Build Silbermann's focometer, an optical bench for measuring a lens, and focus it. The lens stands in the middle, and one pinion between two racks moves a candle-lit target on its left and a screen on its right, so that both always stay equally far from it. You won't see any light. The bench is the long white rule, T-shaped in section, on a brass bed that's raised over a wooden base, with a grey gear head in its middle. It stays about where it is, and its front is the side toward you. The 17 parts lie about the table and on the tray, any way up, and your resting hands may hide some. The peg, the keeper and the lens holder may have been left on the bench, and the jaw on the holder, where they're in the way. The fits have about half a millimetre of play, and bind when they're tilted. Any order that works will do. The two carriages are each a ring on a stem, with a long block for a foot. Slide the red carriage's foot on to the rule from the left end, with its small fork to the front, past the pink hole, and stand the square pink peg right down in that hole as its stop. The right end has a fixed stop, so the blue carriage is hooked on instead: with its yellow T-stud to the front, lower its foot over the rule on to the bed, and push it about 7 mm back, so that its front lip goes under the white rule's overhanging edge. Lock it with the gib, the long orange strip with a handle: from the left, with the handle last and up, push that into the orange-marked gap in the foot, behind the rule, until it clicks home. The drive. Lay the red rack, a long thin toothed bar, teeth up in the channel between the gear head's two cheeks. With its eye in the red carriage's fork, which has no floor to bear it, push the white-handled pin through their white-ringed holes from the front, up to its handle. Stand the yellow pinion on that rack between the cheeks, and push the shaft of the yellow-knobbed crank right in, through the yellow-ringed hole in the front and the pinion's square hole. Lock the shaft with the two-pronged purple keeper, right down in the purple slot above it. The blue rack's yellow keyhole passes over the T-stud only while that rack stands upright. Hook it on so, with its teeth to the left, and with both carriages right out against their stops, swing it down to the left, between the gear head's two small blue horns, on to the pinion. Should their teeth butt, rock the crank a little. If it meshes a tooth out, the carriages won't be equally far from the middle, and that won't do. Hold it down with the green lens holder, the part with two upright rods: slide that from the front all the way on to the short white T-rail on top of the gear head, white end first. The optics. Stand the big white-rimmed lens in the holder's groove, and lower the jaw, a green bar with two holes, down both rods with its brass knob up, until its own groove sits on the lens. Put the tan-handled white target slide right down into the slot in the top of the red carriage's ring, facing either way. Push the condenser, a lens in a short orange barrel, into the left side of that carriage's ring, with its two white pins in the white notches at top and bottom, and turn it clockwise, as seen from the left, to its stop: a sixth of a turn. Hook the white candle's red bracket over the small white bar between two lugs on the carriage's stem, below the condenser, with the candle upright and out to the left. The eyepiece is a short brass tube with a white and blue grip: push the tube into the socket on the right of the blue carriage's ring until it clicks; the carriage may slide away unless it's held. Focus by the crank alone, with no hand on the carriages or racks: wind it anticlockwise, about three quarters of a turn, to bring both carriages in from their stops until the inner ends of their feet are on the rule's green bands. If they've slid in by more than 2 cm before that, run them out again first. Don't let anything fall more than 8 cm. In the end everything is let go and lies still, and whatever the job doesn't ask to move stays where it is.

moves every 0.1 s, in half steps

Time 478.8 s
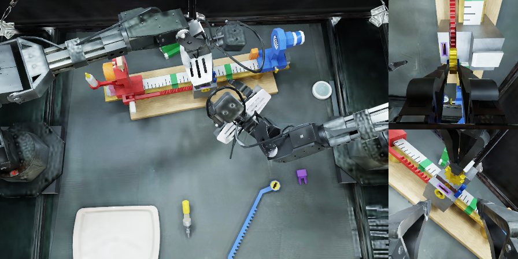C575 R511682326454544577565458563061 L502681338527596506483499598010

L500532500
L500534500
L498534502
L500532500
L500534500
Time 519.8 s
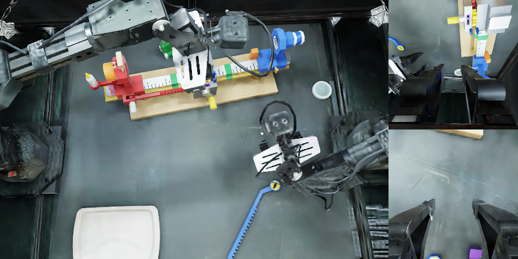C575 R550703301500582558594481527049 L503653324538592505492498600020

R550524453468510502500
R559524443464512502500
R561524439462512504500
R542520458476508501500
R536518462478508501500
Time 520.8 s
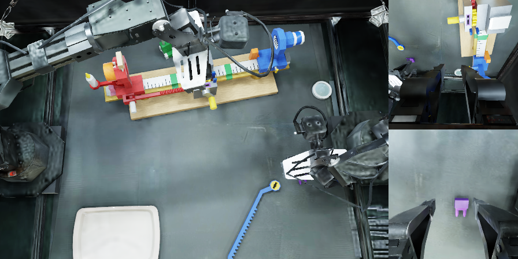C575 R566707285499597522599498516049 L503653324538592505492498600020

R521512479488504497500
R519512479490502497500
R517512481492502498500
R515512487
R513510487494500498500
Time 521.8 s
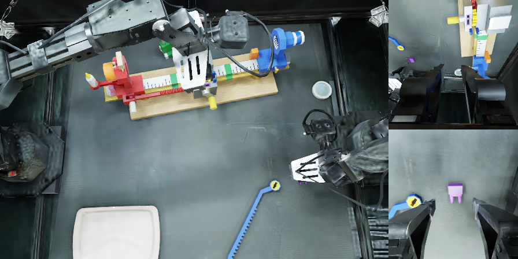C575 R570708280497599511599501511049 L503653324538592505492498600020

R504510496
R504510496
R504510496
R504510496
R504510496
R504510496
R504510496
R504510496
R504510496
R504510496
R504510496
R504510496
R504510496
R504510496
R504510496
R504510496
R504510496
R504510496
R504510496
R504510496
R504508498
R504508498
R504514498
R504520500502498494500
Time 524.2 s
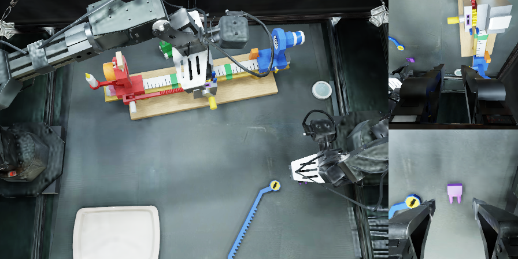C575 R570708280498599511599501511049 L503653324538592505492498600020

R504524502502498494500
R504520500502498494500
R504520502
R502522502
R502520502
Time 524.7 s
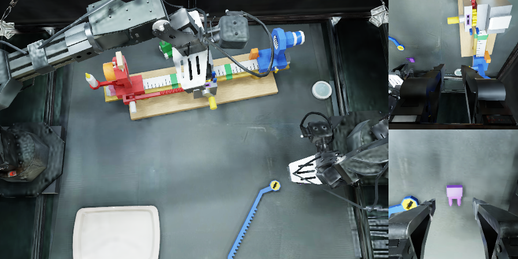C575 R570711279499599511599500512049 L503653324538592505492498600020

R504522504
R504524504
R504522504
R504522506
R504524506
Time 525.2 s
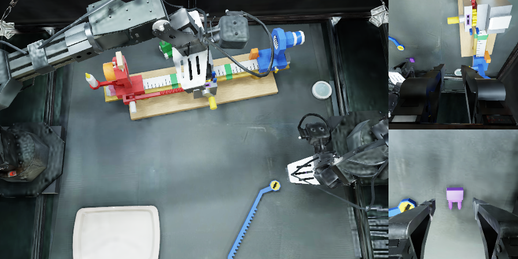C575 R570714280499599511599500513049 L503653324538592505492498600020

R504522506
R504522506
R504522506500500496500
R504520504
R504520504
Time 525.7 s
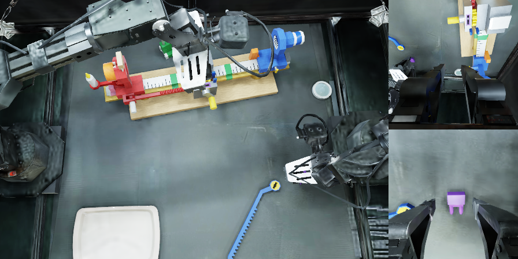C575 R569717280499599511599500512049 L503653324538592505492498600020

R506522504
R506520504
R506518506
R506516506
R506514504
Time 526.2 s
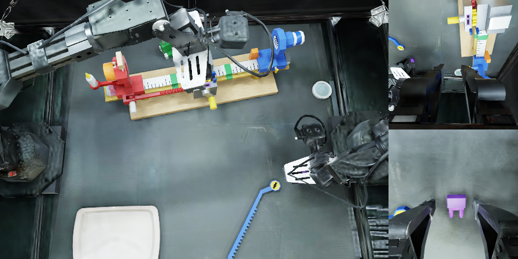C575 R569719280499599510599500513049 L503653324538592505492498600020

R508512502
R508510502502498496500
R506508502
R506508504
R506508502
R506508502
R506508502
R506508502
R506508502
R506508502
R506508502
R506508502
R506508502
R506508502
R506508502
R506508502
R506506502
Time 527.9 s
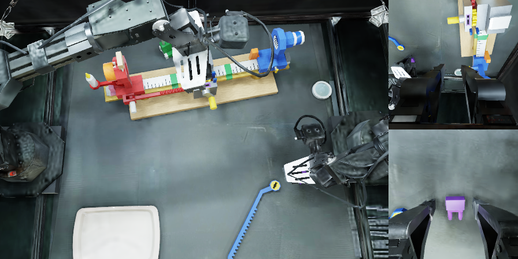C575 R570720281500599511599499513049 L503653324538592505492498600020

R504504500
hold
hold
R500502500500500500460
R500502500500500500460
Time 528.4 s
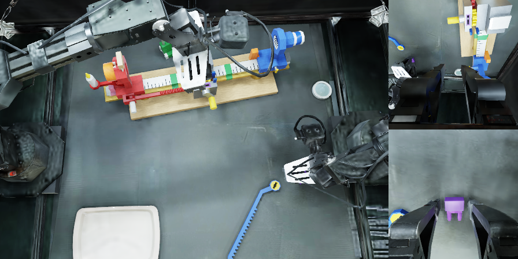C575 R570720281500599511599499513031 L503653324538592505492498600020

R500500500500500500465
R500500500500500500475
R500500500500500500475
R502500500500500500475
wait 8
R494486500 L493474486500502498500
R490470501 L488448469502504496500
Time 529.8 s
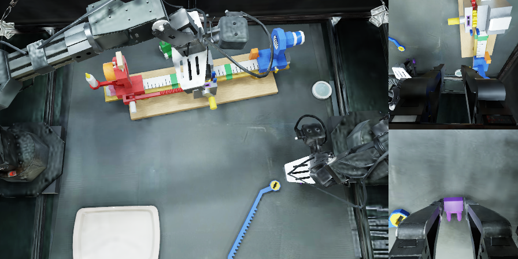C575 R570719281500599512599498513026 L502652323538593505492498600020

R488466501502502502490 L488438463502506494500
R478466507506500502490 L484430459502508492500
R471466513510498503490 L480426461502506492500
R469468516512498501490 L478424459502506492500
R456472534524496499490 L480432463502506492500
